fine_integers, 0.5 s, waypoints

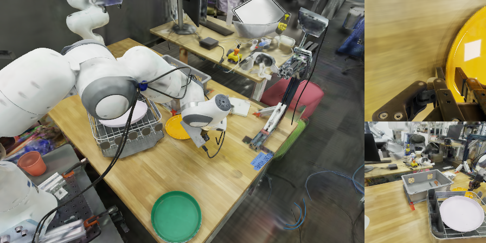R 684 1 19, 1 42 -91, 0 91 42, 22. Camera 200 -510 822, 44 55 -71, 78 -62 0
68400,101,1869,0,30609,6790,2210

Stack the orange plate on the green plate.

68279,96,1487,18,30632,6736,1517
